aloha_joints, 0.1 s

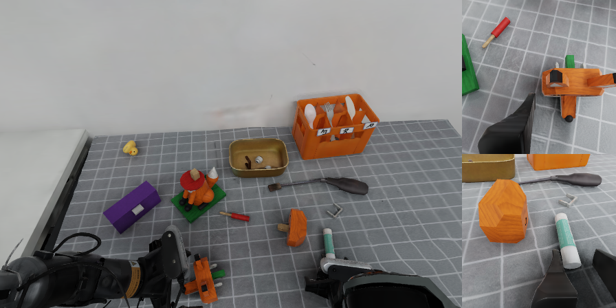R joints 87 133 -19 84 -63 19, 207 -166 17, 87 -12 -49, -14 -99 0, 40. L joints -11 84 -11 87 -31 -37, 163 143 64, 17 -56 -81, -96 -29 0, 99. Camera 11 42 616, 66 2 -75, -1 -100 -3
[-0.198, 1.474, -0.184, 1.522, -0.539, -0.641, 0.99, 1.516, 2.319, -0.331, 1.469, -1.104, 0.333, 0.40]

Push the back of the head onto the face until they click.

[-0.198, 1.474, -0.184, 1.522, -0.539, -0.641, 1.00, 1.510, 2.118, -0.283, 1.480, -1.095, 0.170, 0.40]
